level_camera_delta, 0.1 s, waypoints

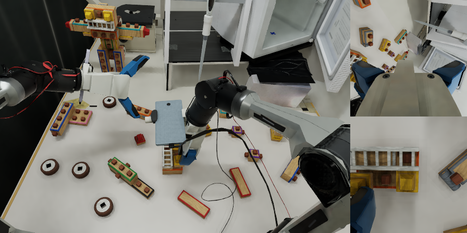R 51 629 390, -21 98 1, -5 -3 100, 16. L -65 487 540, 80 43 41, 15 -81 56, 47. Camera 705, 4 75 66, 100 -5 0

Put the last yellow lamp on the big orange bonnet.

R499501500499500501484 L500500500500501500501
